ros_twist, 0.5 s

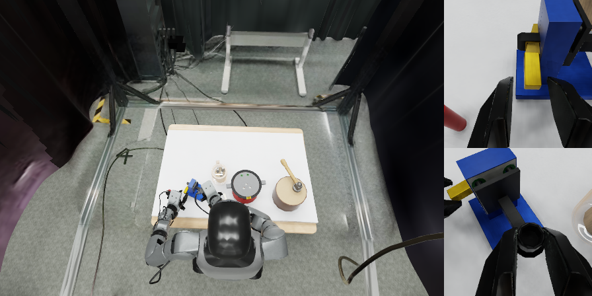R 289 113 98, 64 46 -62, 58 -81 0, 21. L 282 219 76, 84 -36 -41, -40 -92 0, 29. Camera -124 22 1224, 50 1 -87, 2 -100 0

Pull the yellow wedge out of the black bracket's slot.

right_twist: {linear: {x: 0.000, y: 0.000, z: 0.000}, angular: {x: 0.00, y: 0.00, z: -0.01}}
right_gripper: {position: 0.000}
left_twist: {linear: {x: -0.002, y: 0.001, z: 0.000}, angular: {x: 0.01, y: 0.00, z: -0.01}}
left_gripper: {position: 0.000}
